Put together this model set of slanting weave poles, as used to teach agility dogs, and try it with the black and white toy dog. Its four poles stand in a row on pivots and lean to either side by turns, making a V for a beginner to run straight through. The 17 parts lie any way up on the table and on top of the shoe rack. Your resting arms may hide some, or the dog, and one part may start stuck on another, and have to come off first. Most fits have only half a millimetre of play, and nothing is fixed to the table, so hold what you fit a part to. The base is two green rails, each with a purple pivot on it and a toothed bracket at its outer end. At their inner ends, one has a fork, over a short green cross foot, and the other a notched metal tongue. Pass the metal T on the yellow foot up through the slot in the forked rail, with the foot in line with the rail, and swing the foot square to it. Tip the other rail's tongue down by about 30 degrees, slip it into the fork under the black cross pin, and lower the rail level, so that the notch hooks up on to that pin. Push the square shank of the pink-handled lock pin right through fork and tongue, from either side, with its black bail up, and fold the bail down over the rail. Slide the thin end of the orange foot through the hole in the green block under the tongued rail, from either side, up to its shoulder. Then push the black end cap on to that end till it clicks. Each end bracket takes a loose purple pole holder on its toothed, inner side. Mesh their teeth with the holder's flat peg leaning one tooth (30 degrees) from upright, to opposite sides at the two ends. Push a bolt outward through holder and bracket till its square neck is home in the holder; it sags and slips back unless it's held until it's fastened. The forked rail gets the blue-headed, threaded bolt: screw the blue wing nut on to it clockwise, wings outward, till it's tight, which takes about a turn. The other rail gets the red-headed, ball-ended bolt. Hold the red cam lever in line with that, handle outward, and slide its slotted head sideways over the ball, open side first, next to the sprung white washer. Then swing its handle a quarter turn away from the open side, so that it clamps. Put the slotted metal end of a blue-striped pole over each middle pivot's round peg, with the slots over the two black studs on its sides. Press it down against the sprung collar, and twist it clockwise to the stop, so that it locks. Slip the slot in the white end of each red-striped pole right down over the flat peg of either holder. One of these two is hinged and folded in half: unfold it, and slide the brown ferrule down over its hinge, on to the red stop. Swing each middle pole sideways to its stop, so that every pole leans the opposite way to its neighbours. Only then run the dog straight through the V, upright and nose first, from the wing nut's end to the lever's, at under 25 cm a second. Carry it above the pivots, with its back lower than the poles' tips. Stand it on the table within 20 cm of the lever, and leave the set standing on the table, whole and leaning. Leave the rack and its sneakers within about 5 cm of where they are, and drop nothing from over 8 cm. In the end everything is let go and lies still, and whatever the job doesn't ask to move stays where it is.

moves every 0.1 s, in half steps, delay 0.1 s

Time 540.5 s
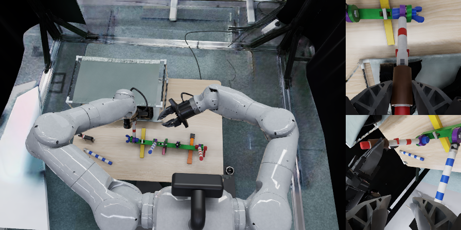C568 R482765346414543473550562439030e585698315 L451786363501597523401498513023e410672301

L499516488e493516497
L499514488e491514496
L501512492
L501510494
